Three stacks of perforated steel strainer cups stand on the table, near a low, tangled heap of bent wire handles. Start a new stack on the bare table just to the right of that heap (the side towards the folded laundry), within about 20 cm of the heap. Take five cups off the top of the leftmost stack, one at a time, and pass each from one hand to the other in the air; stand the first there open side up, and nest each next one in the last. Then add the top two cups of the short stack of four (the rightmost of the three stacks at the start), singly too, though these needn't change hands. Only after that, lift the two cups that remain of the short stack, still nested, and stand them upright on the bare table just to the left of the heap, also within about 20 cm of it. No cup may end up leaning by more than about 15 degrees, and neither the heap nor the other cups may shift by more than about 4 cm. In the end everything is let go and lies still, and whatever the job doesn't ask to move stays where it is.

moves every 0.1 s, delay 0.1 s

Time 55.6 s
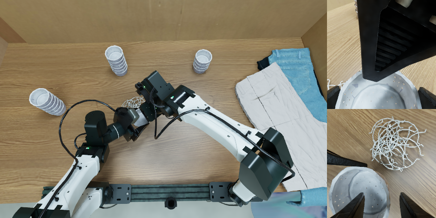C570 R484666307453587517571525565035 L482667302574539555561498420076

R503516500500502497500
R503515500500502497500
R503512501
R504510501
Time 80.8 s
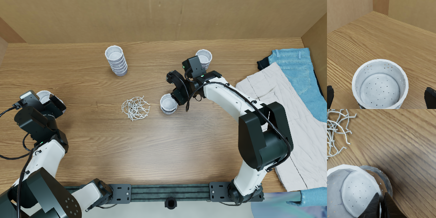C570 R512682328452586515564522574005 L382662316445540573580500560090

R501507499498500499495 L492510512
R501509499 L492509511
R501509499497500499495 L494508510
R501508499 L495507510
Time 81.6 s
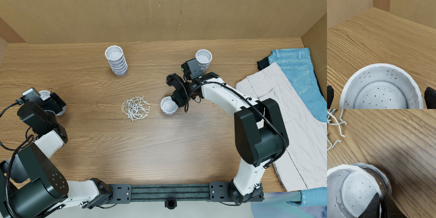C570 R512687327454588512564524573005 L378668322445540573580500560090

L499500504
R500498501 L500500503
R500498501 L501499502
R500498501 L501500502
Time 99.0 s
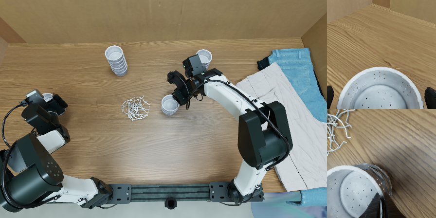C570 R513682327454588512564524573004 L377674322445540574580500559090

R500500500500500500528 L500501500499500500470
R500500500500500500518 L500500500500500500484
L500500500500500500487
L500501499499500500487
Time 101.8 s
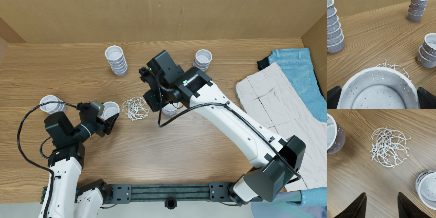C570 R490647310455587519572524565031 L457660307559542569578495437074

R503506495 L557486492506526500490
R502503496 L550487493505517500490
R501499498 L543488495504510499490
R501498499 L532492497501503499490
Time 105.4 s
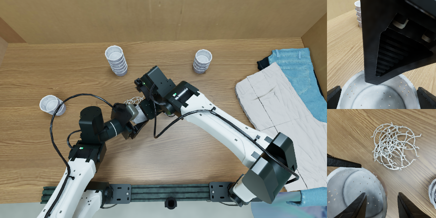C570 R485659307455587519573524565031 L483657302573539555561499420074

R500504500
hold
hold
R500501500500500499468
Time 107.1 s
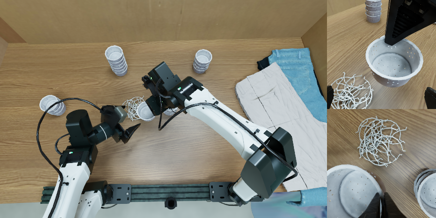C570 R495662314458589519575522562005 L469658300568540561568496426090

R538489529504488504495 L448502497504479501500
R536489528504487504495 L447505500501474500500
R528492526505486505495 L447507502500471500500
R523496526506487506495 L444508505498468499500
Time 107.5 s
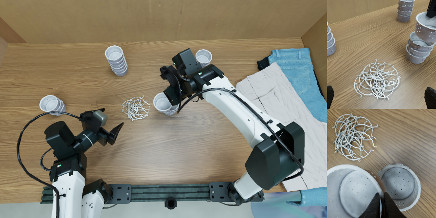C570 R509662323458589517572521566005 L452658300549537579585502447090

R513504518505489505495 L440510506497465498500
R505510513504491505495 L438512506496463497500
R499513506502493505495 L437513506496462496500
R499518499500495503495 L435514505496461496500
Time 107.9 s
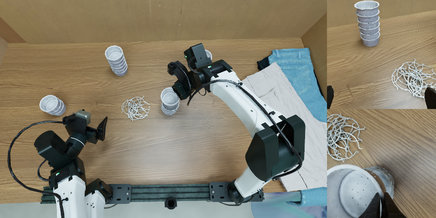C570 R513665328454587519566519572005 L434659303519535592598504479090

R501516498499496503495 L433516505495460495500
R501511498499497503495 L432518504495460495500
R501505499499497503495 L431518503495459495500
R501502500499498503495 L430518502496458495500
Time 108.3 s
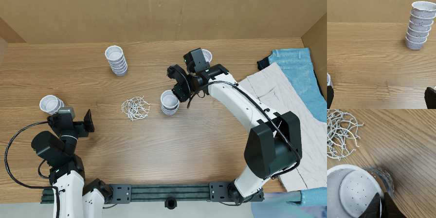C570 R513670327454587518565519573005 L415662307486536592599502514090

R500500500499498503495 L431516504497459496500
R501500500499498503495 L431511506498460498500
R501500500499498503495 L437505510499468500500
R501500500499498503495 L445501512501476501500
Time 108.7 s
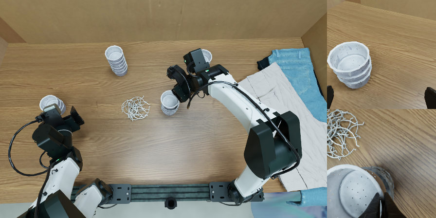C570 R513670327454587517565520574005 L396668308455541579587501549090

L457501512501485501500
L465502512501490500500
L472501510501494500500
L478499509501495501500
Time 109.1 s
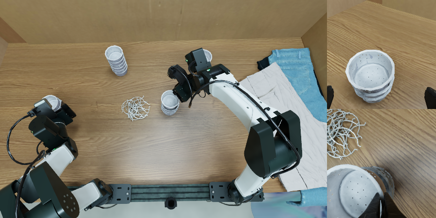C570 R513670327452586516563522574005 L387671312448541575582501557090

L485497506501496501500
L488496504501497501500
L489495503501497501500
L489495503501497501500
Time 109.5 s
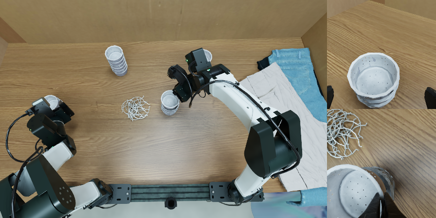C570 R513670327451586516563522574005 L386671313448541575582501557090

L489495503501497501500
L489496503501497501500
L491497502
L494499500
L497499500
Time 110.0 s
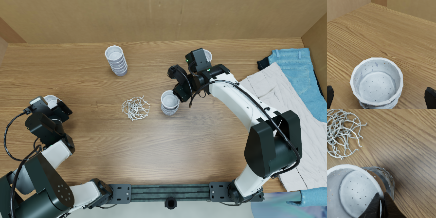C570 R513670327451586516563522574005 L384670314446540574581501559090

hold
hold
hold
hold
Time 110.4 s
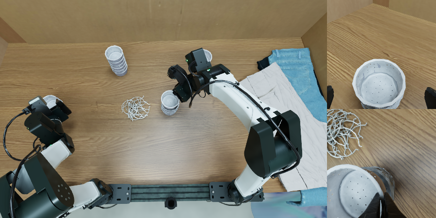C570 R513670327451586516563522574005 L383670314445540573580501560090

R502501501 L497505504
R505503502499502499495 L494509507
R504505501 L492514510
R503506500 L492515510
R501508500498501499495 L492513510
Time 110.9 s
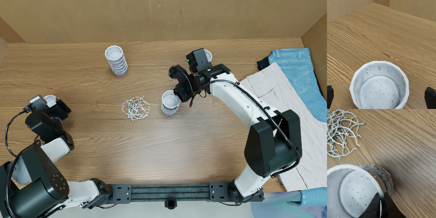C570 R514671327452586515564523574005 L381674317445540573580501560090

R501509501498500499495 L493512510
R501510501498501498495 L494511509
R500507501498501499495 L495510508
R500505501 L496509506
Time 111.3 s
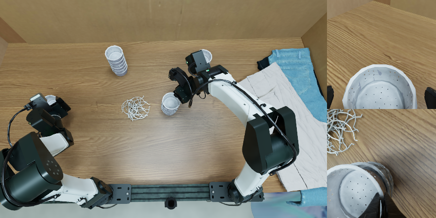C570 R514675327453587512564524573005 L378678321445540573580501560090

R500504502 L497507506
R500502502 L498505504
L498504503
L500503502
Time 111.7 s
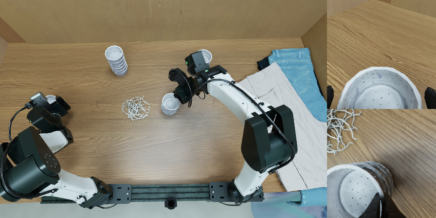C570 R514676327453588512564524573005 L377679322445540573580501560090

L500502501
L501502500
L502502500
L502502500
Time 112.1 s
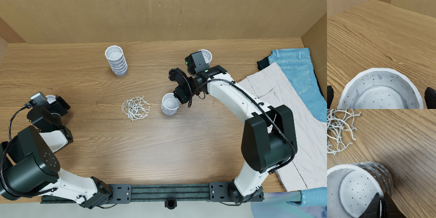C570 R514676327453587512565524572005 L377679322445540573580501560090

L502502500
L502502500
L502502500
L501502500
hold
R500500500500500499528 L501501500499500500470
R500500500500500499528 L501500500500500500470
R500500500500499499518 L501500500500500500484
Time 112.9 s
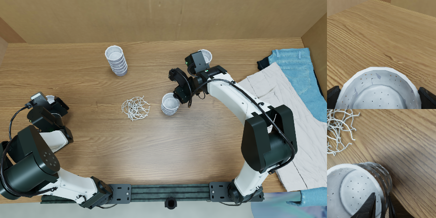C570 R514676327454588513565524572031 L377679322445540573580501560075

L501500500500500500486
L501500500500500500486
R499498500 L501500500500500500486
R498490501502499501500 L500492501501500501490
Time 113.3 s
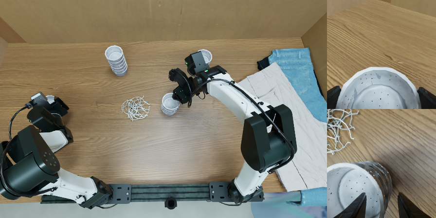C570 R515677327454588512565524572031 L377679322445540573580501560075

R498483503504499502500 L500484501503500502490
R497469505508499503500 L499467502507500505490
R497455506512499505500 L499449503510501508490
R492441501511500505500 L513444500509501507490
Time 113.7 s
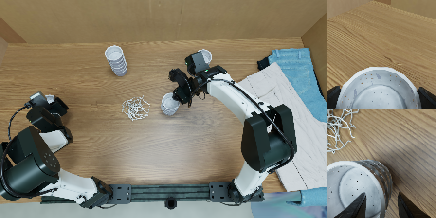C570 R515675327454588513565524572031 L376674323444536575580501560075

R487433496509500504500 L527449496506502505490
R478431489505503502500 L547464491502509502490
R468430483504504502500 L560476488500517501490
R462431477503506502500 L564484488499525501490
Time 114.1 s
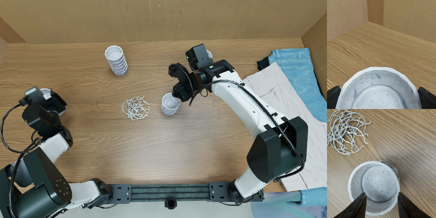C570 R511660322455588514566523572031 L386661320448531579584501555075

R463431476503508502500 L566487490499531501490
R466437477502509502500 L569491493498536502490
R468443478502510502500 L572493493498539502490
R472460482502509503500 L574493493499540502490
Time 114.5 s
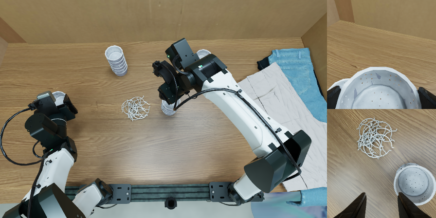C570 R499644313457589513569523568031 L404657317473534590596500529075

R475476485502508503500 L575493491500541502490
R483493490502506502500 L576494490500542502490
R487500495503504502500 L576495489500542503490
R493504497502503501500 L576493488501542503490
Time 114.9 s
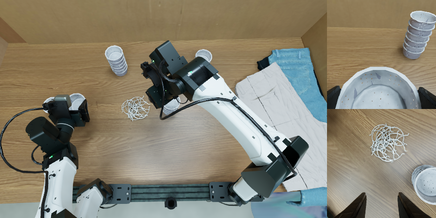C570 R491641310456588517572524565031 L424657314508538592600498492075

R497506494 L574488488503541503490
R498501495 L571482488505541503490
R498498495 L569478489506540503490
R498495496 L568477489507540503490
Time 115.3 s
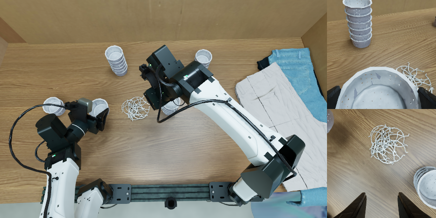C570 R491645310457589516573524564031 L446658310543542580589494455075

R498494496 L567479488507539502490
R498494496 L563482488507533502490
R499494496 L559485487506528501490
R500492498 L552487488505518500490
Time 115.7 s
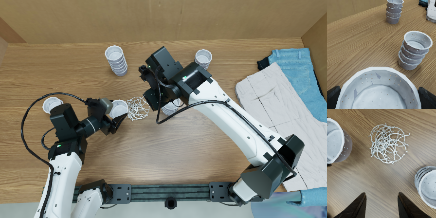C570 R491645309457589516573524564031 L467655306568541561568497427075

R500492499 L545488490503511500490
R500495500 L535490492502504499490
R500498500 L526495492
L517501493497498499490
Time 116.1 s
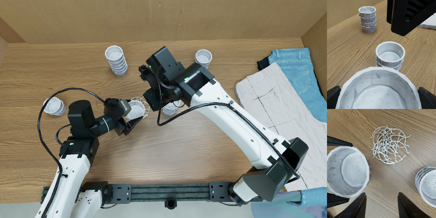C570 R491643309456588518573524564031 L480650304575537555559502419075

L512505493496498499490
L506504495497498500490
L503503495
L502503495
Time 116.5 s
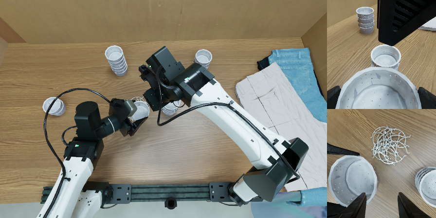C570 R491643309456588518573524564031 L482651304573539556561500420075

L503502495
L503502494
L503502494
L503503495
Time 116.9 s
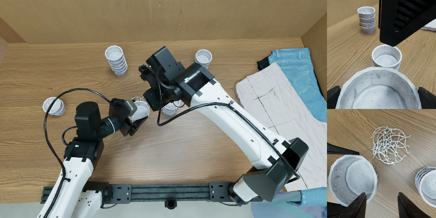C570 R491643309456588518573524564031 L482651304573539556561500421075

L502503496
L501502498
hold
hold
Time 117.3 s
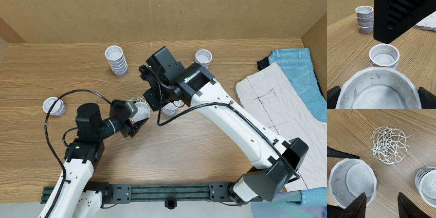C570 R491643309456588518573524564031 L483651303573539555560499420075

hold
R496505499
R492510498
R490515496
R489518495
R491519496
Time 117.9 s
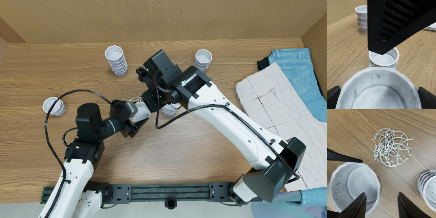C570 R488646308455587518572523565031 L483651303573539555560499420075

R493520497
R496521499
R497520499
R497518499
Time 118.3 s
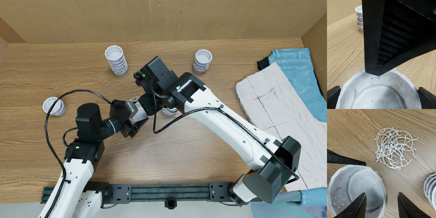C570 R486649307454587519572524565031 L483651303573539555560499420075

R497518499
R498517499
R499516499
R499513499
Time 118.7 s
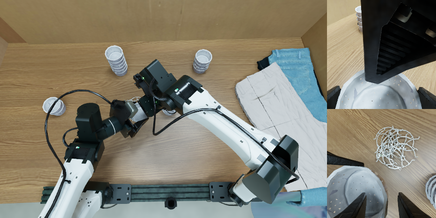C570 R485652307454587519572524565031 L483651303573539555560499420075

R499511500
R499510500
R499510500
R499510500
R499510500
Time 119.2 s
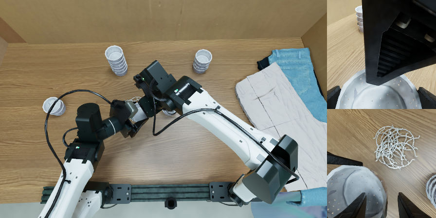C570 R485652307455587519573524565031 L483651303573539555560499420075

R499509500
R499505500
hold
hold
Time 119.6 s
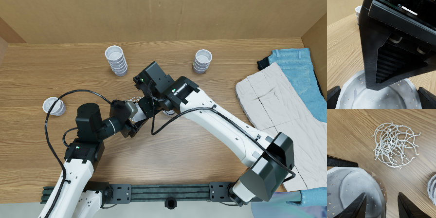C570 R485655307456588517573524564031 L483651303573539555560499420075

hold
R500500500500500500468
R500499500501500500468
R500499500500500500490
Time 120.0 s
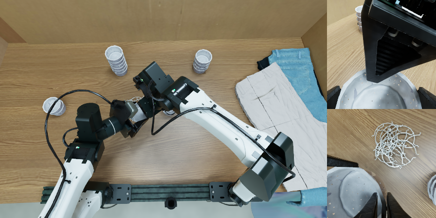C570 R485655307456588517573524564006 L483652303573540555561499420075

R500499500501500500495
R500500500501500500495
R500500500500500500495
L500499500501500499517
L500499500501500499517
